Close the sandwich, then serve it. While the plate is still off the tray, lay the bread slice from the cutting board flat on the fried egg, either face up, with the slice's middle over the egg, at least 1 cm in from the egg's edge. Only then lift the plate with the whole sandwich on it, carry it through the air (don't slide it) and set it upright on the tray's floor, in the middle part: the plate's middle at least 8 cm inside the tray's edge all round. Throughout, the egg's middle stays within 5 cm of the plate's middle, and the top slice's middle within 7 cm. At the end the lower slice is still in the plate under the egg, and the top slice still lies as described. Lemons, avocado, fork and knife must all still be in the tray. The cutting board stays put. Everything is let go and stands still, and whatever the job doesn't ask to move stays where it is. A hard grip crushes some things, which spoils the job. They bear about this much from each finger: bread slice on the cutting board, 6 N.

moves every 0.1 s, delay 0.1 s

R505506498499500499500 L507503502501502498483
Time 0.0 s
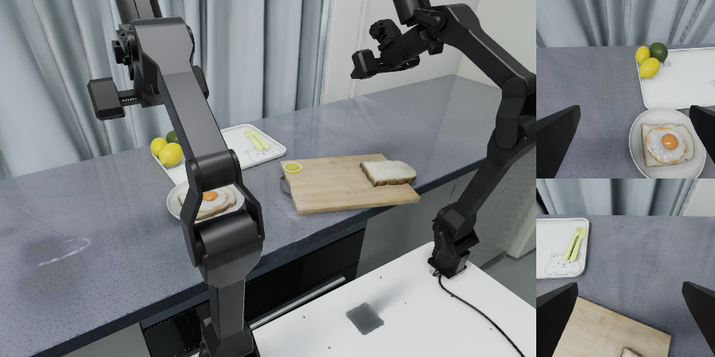C535 R562572471460561569586500550085 L441567403463561570588499547086

R510512497498500499500 L515505505501503497484
R523528492495502498500 L533511511503508494500
R533539489494503497500 L546516515504511491500
R540548486492504497500 L556521518503513488500
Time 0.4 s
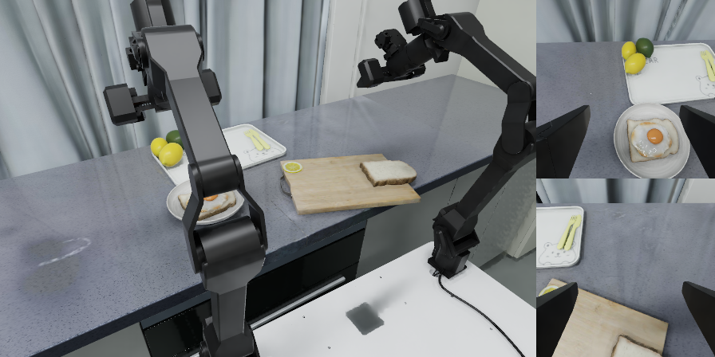C535 R569580469463565566587501549085 L450570406472561574591493541070

R542552485492505498500 L561523520503514486500
R544553485491507499500 L563524520502515486500
R544553485492508500500 L563523520501515485500
R544553485492510502500 L563522520499514486500
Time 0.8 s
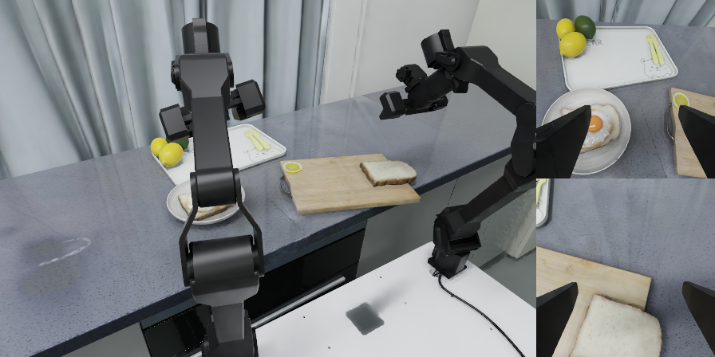C535 R586601463469574560591505541085 L475580414498562578594474522070

R543553486492512503500 L564523520499513486500
R540549487493513504500 L563524520497512486500
R538546487494513504500 L563524520496512486500
R527532491497509503500 L563523520495511487500
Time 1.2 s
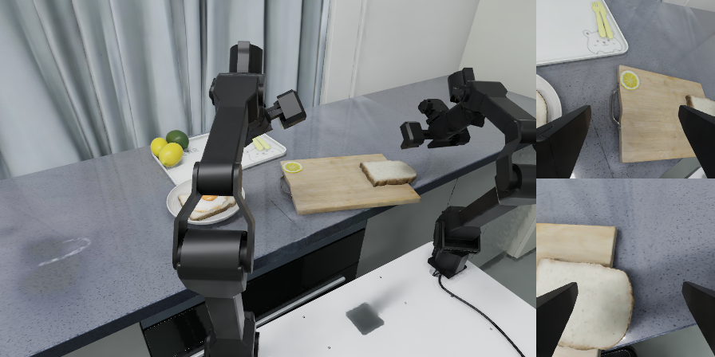C535 R604622457476579557596513523085 L501590421524562574590456507070

R518520494499506502500 L563523519495510487500
R507507498 L563524519493509487500
R502503499 L563524519493508487500
L563523520492507488500
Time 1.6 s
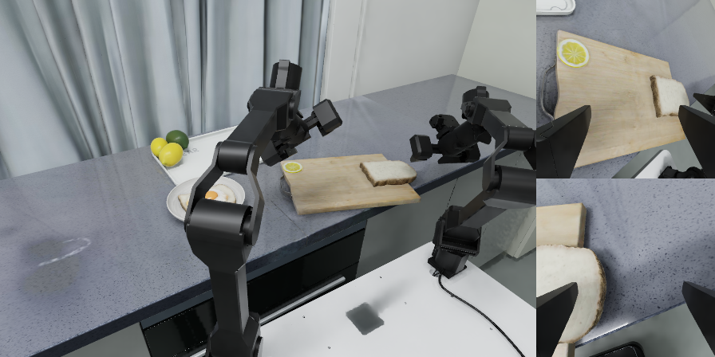C535 R610629455478579557597516516085 L526600429544562564581441501070

L563523520491507489500
L562524520491506489500
L562523519491505489500
L558522518490505491500
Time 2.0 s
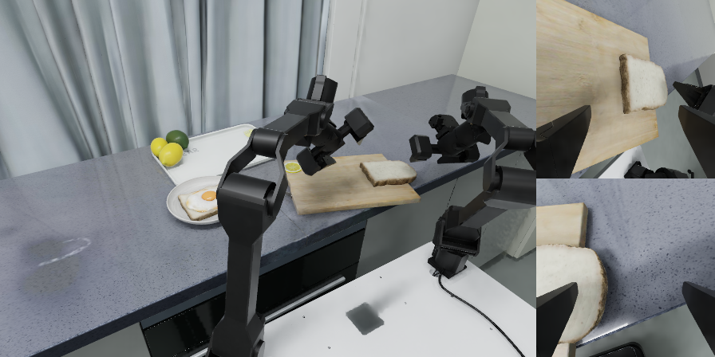C535 R610629455478579557597516516085 L551611436559562552571430503070

L553519517491504492500
L538513513494502494500
L525509508496501496500
L511503504
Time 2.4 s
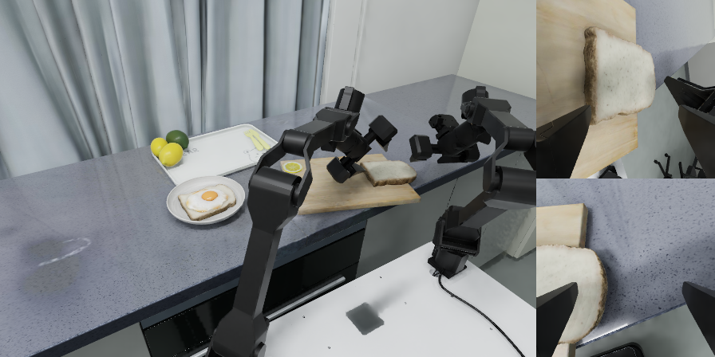C535 R610629455478579557597516516085 L570619442567561542564424509070

L503500501
hold
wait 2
R500505500
R501510500
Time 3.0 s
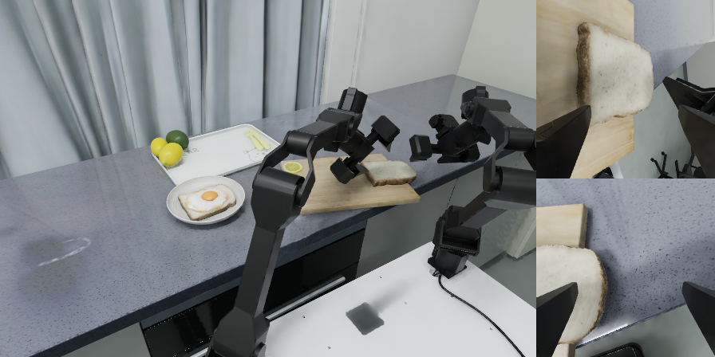C535 R610629455478579557597516516085 L571620442567561541564423510070

R501517500
R501520500499501500500
R501518500
R501514500
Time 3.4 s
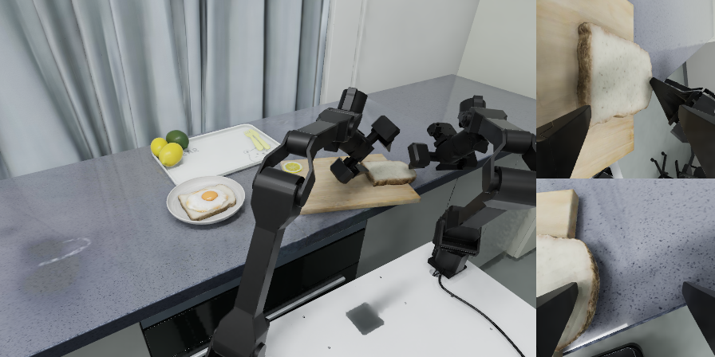C535 R610635455478580557598516515085 L571620442567561542564423510070

R500510500
R500508500
R500504500
hold
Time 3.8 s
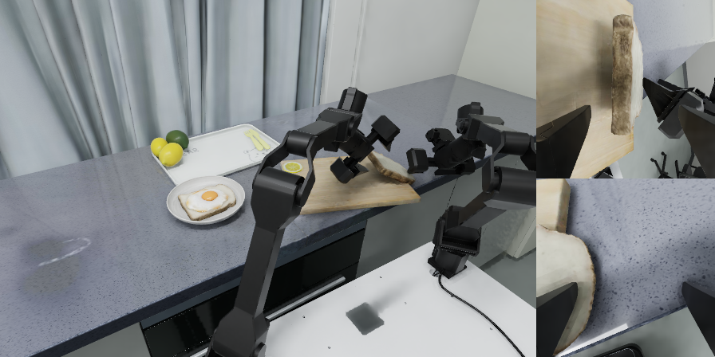C535 R610639455479579557598516515085 L571619442567561542563423510070

hold
hold
hold
R499502499
R500502499
hold
R500502499
R499502499
R500502499
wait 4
R499502499
hold
L504503503
L508506505
R500502499 L514511510
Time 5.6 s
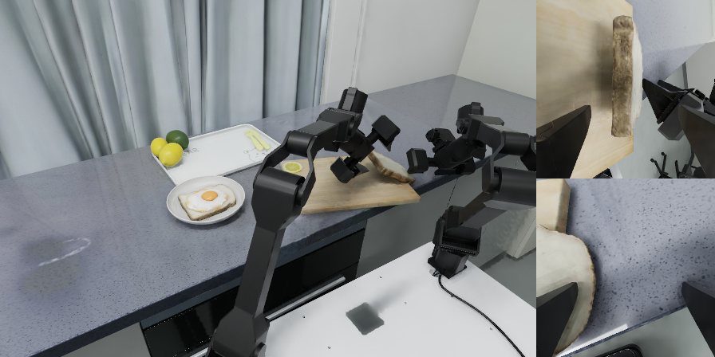C535 R610639455479579557598515515085 L572620443568561542564423509070

R499502499 L519513513499501500500
L516512512499500500460
L511510507499500500460
L505504503500500500460
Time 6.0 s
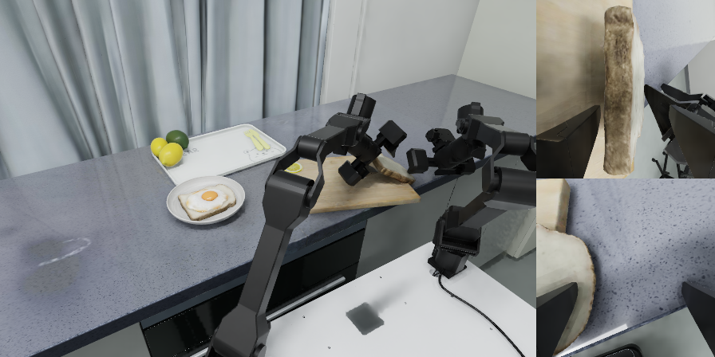C535 R610639455479579557598515515085 L578625447568561540564424509044

L502502502500500500477
L501499500
hold
R500502499
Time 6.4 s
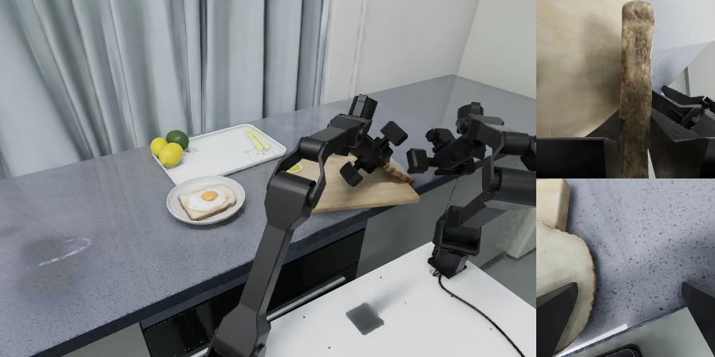C535 R610639455479579557598515515085 L579626448568561541564424509011

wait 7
R498492500501500501500 L498496499
R497483499502501502500 L496491499
R495460499504503502500 L492483495502499499500
R493442500506505503500 L489474493504498499500
R490430500508505504500 L488470491504498499500
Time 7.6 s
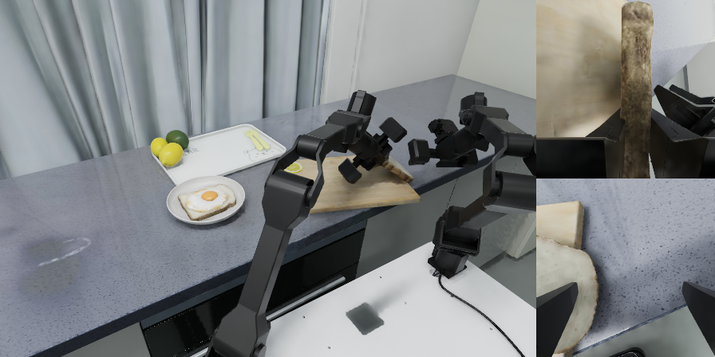C535 R609628455479577560598517513085 L577621446568560542563423509011

R490429499508505505500 L488470492504498499500
R491430499508505505500 L491480494502498499500
R491433500508504505500 L494488496
R493452500506503504500 L497496498
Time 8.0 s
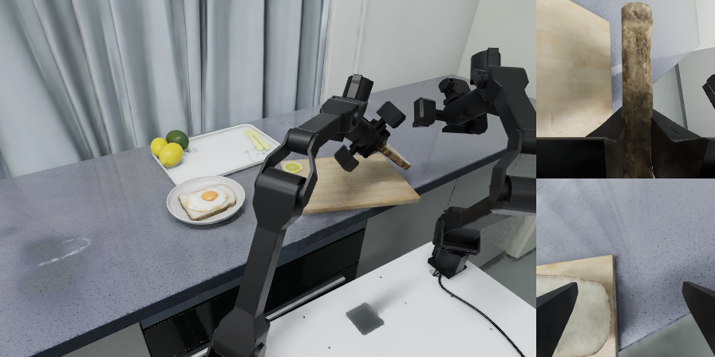C535 R605600455479568570597522508085 L573610444567557547562422507011

R495468499504502503500
R498487500
R500495500
hold
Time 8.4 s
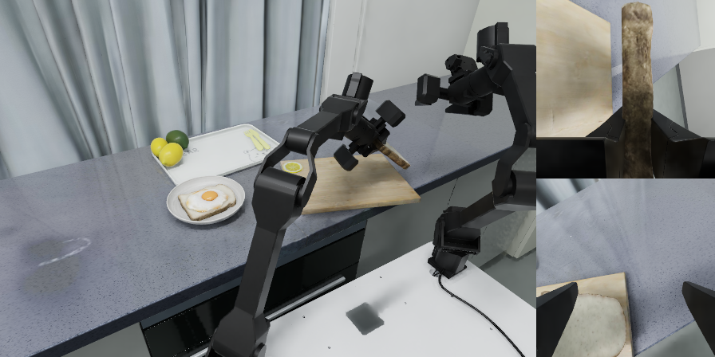C535 R604589455478564574597525507085 L572610444567558547562422507011

hold
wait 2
L492501498500498499500
L484500496501496499500
L466502492500490498500
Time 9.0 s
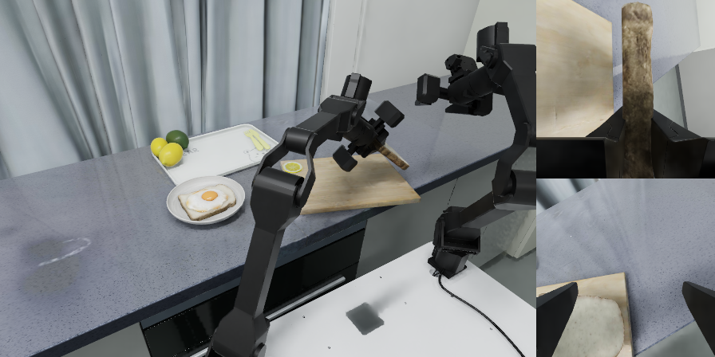C535 R604589455478564574597525507085 L571610443567557548562422508011

L451503487499487497500
L438504485499483495500
L434504484499481495500
L433505483499480495500
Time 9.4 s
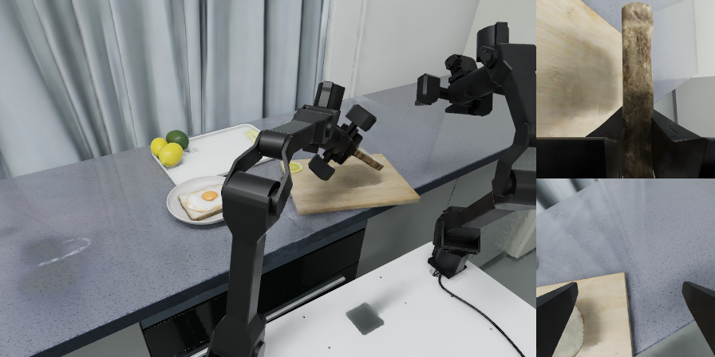C535 R604589455478564574597525507085 L550610438559554560555419519011

L432503483500479495500
L431504483500478494500
L432504483500478494500
L433504482501477494500
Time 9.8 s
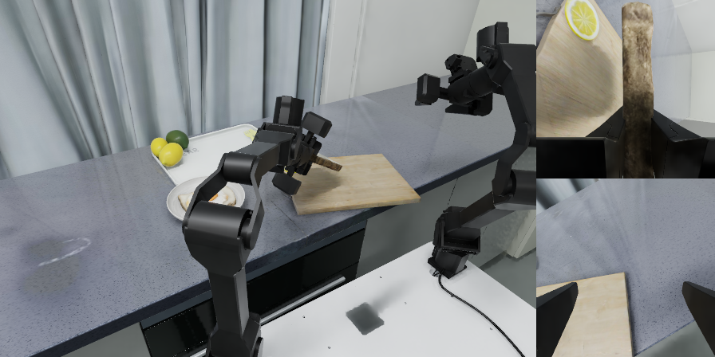C535 R604589455478564574597525507085 L523611431542551575541415534011

L431504483501476494500
L431504483502475494500
L431504482502475494500
L432504482503474494500
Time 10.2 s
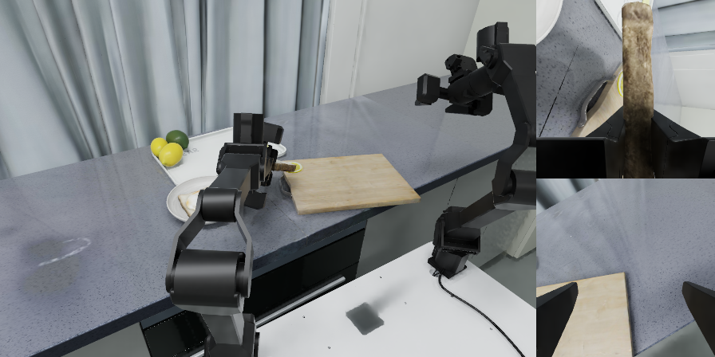C535 R604589455478564574597525507085 L495612424518546587521412543011

L432504482503473493500
L437504483504475494500
L441503484504477495500
L458503489503483497500
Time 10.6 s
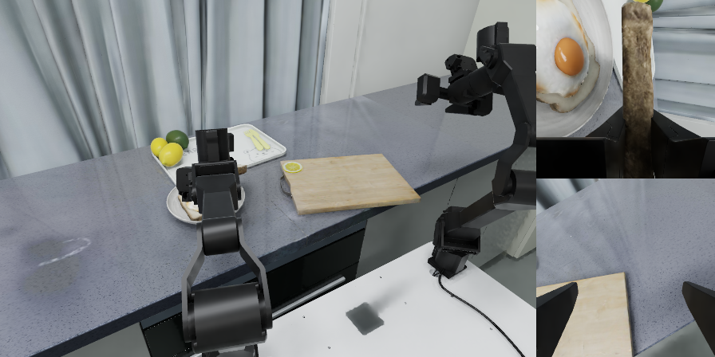C535 R604589455478564574597525506085 L469613417490542590498409542011

L473501493502489498500
L488501497501495499500
L496500499
L500500500
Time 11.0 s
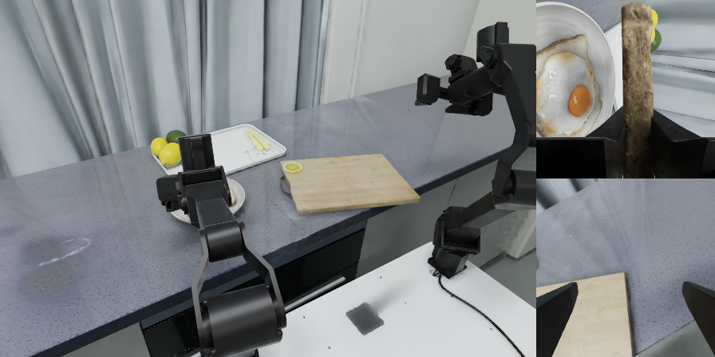C535 R604589455478564574597525506085 L459614414478540589490408539011

hold
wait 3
L499506500
L500511500
L500519500
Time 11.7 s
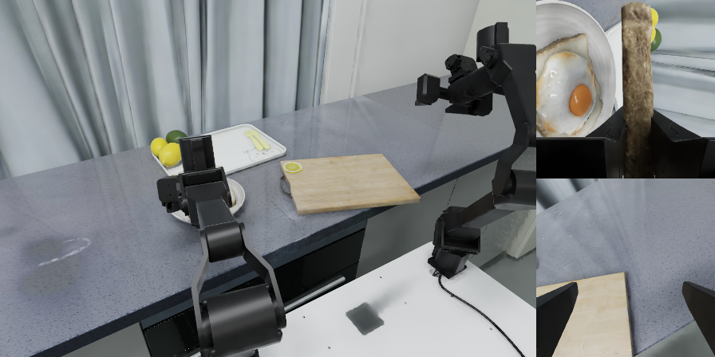C535 R604589455478564574597525506085 L459615414478540589490408538011

L499524500
L499521500
L500517499
L499508500
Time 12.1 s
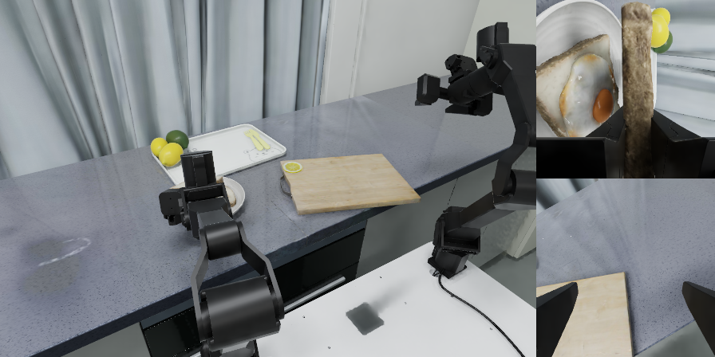C535 R604589455478564574597525506085 L459623414478540589490408538011

L500503500
hold
hold
L501501500500501500540
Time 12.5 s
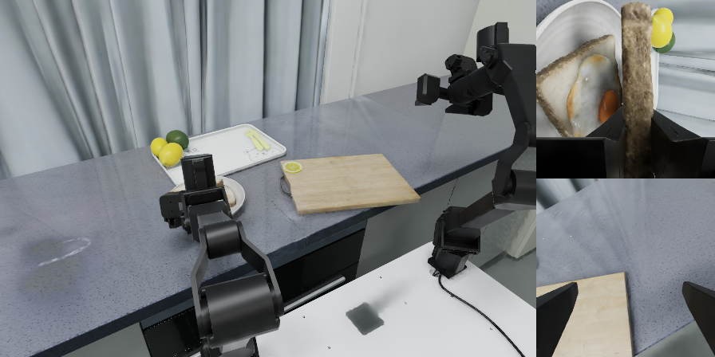C535 R604589455478564574597525506085 L459624414478540589490408538011

L500501500499500500540
L500500500500500500527
L500500500500500500506
L501501495497500499500
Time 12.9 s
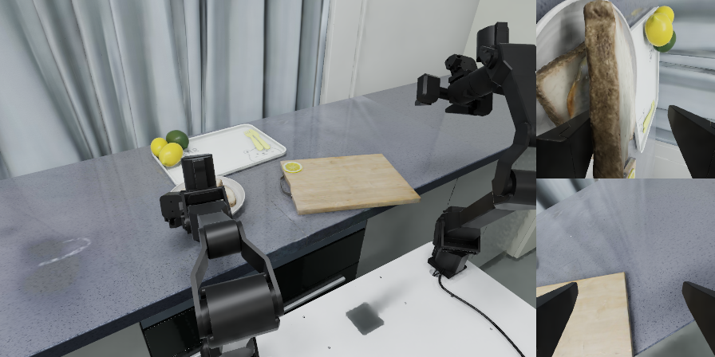C535 R604589455478564574597525506085 L459624414479540589490408539052

L502501490495500499500
L506501480491500498500
L507500471487500497500
L509504470482500495467
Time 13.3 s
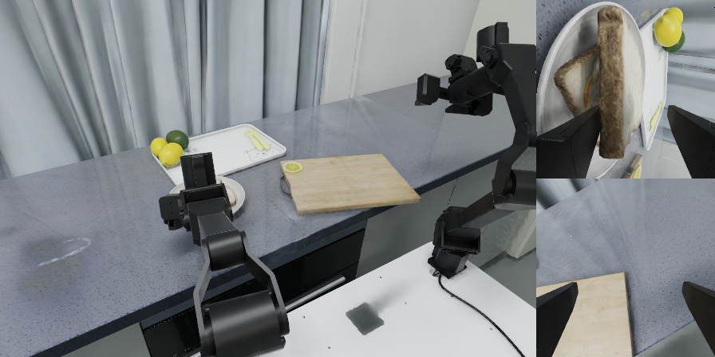C535 R604589455478564574597525506085 L460624408479548585488412547052

L510507473479500494467
L511511477477500494481
L511512480476500494500
L508509487482500495500
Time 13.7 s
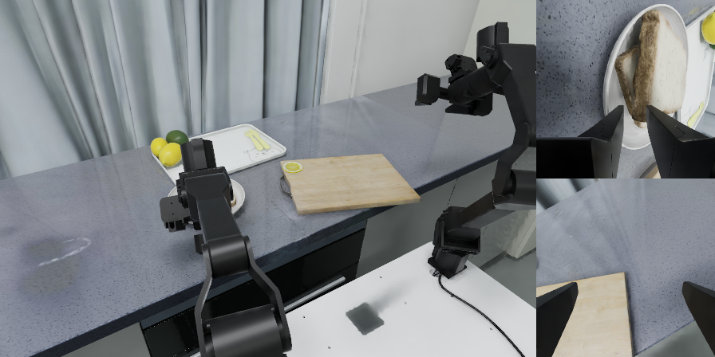C535 R604589455478564574597525506085 L464627398484573567482431570018

L505506492488500497500
L502503497495500499500
hold
hold
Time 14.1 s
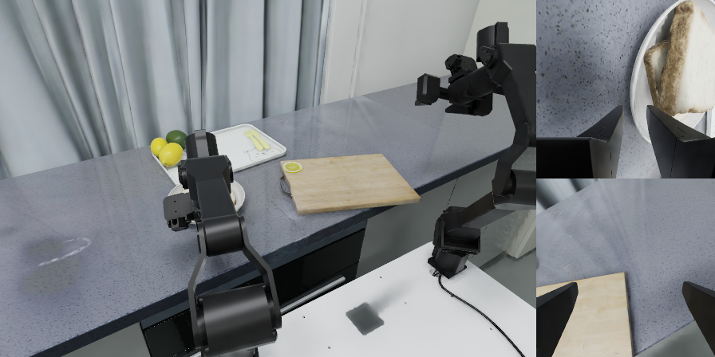C535 R604589455478564574597525506085 L466629395488582556480443580018

hold
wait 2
L498505503
L498509507
L497516512
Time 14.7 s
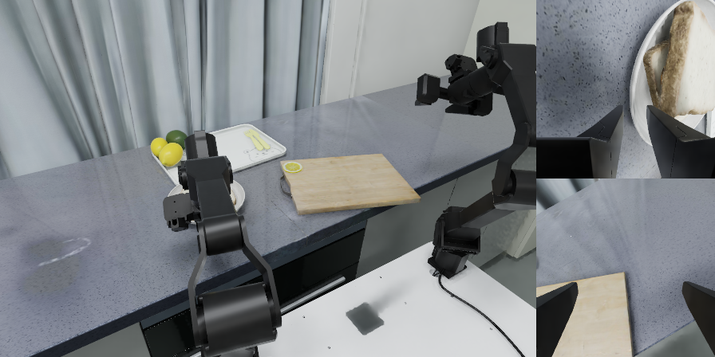C535 R604589455478564574597525506085 L466630395487582556480443580018

L497520515
L497518513
L497513510
L499507505500500500481
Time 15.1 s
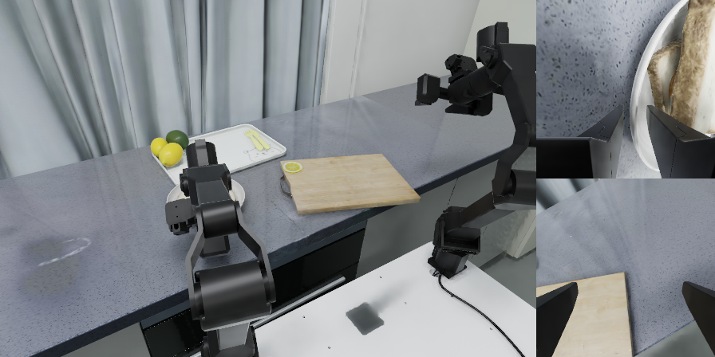C535 R604589455478564574597525506085 L465637400487582556480443580018

L500504502500500500481
L500501500500500500494
hold
hold
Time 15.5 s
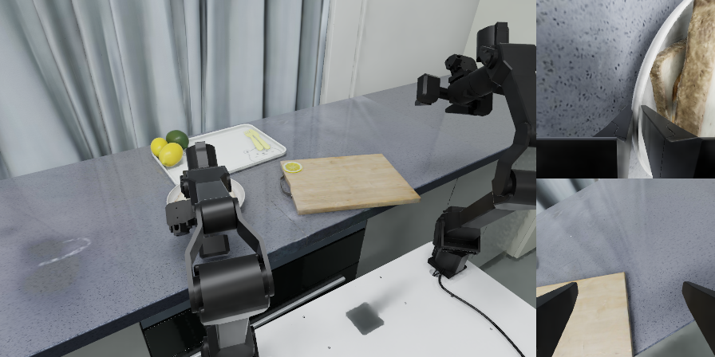C535 R604589455478564574597525506085 L465638401487582556480443579004

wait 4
L500497500502500501496
L500492500504500501496
L500487500507500502496
L500484501509500502496
L499481501506500501496
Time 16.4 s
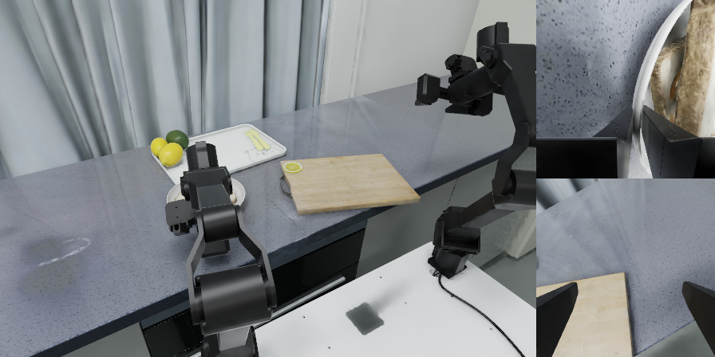C535 R604589455478564574597525506085 L465635401486578561481438576004

L500479500
L500482500
L500488500
L500493501
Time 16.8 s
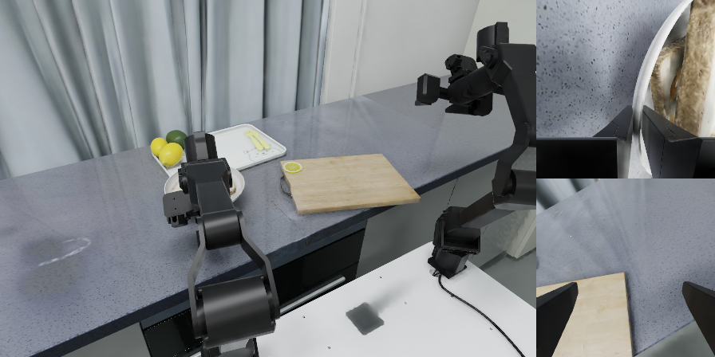C535 R604589455478564574597525506085 L464629401485576563481435574004

L500496501
hold
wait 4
L500499505
L500499509
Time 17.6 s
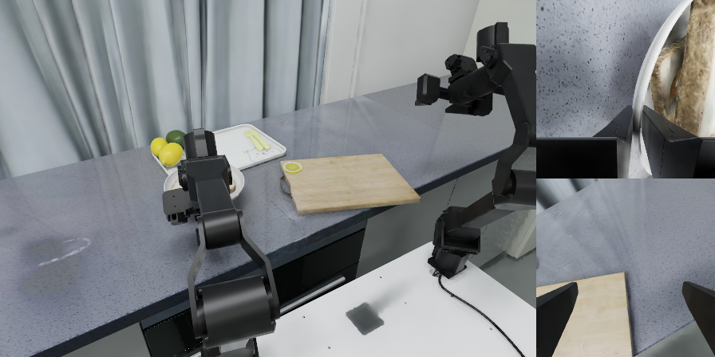C535 R604589455478564574597525506085 L464628402485576563482435574004

L502498521499502499496
L503497531499504499496
L504496544499505499496
L505496552499504498496
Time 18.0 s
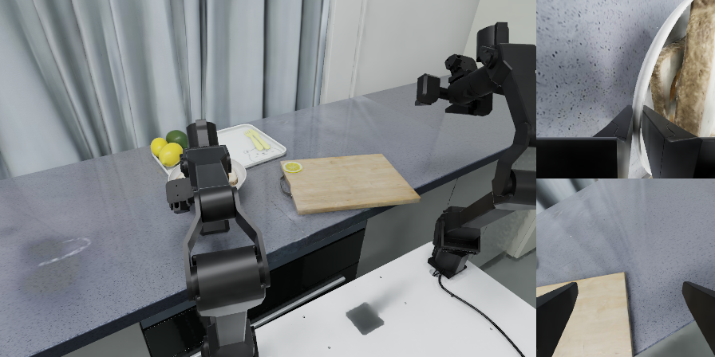C535 R604589455478564574597525506085 L465627411488577563483436575004

L504496557499504499496
L504498558500504500496
L503500558500503500496
L502501558500502500496
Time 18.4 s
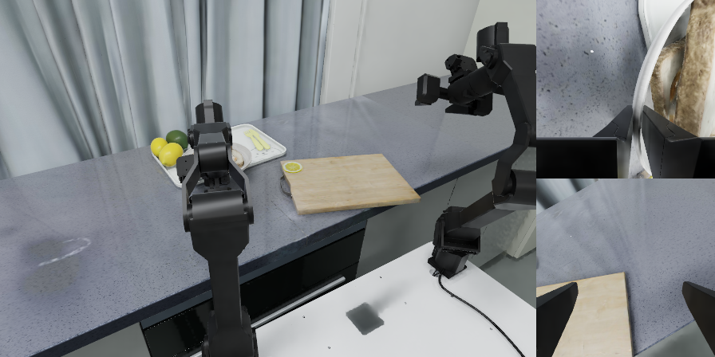C535 R604589455478564574597525506085 L467627434493578562486437577004

L500501557501502500496
L498501556
L497502547
L497501539
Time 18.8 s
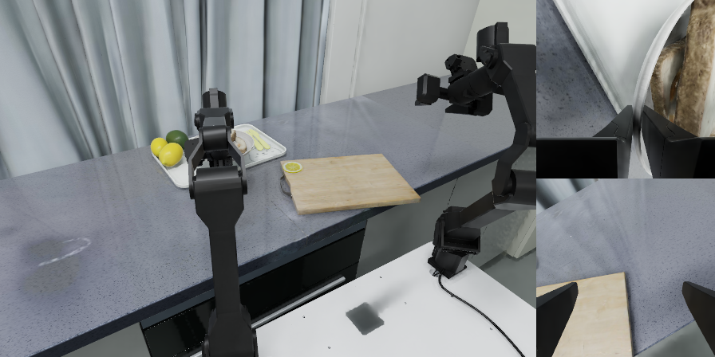C535 R604589455478564574597525506085 L466629456494578563488437577004

L498501525
L499500516
L500499507
L500499503
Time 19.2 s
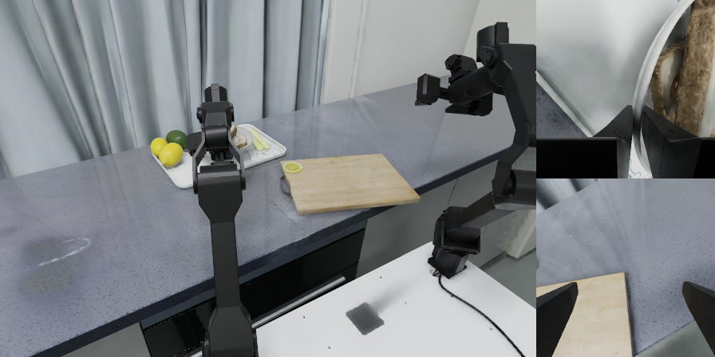C535 R604589455478564574597525506085 L466630466494578563488437577004

hold
hold
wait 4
L499504500
L499509500
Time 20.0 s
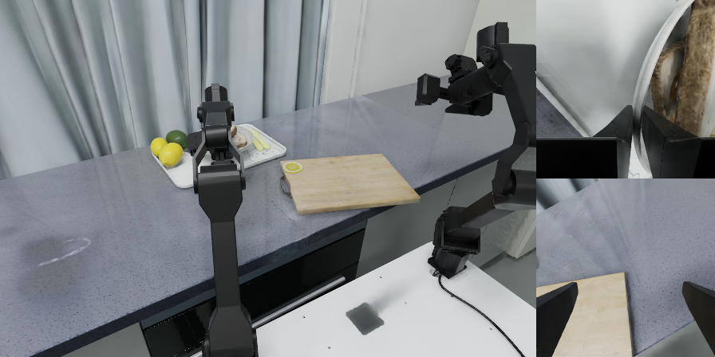C535 R604589455478564574597525506085 L466630466494578563488437577004

L500515500
L500517501
L500515500
L500512500
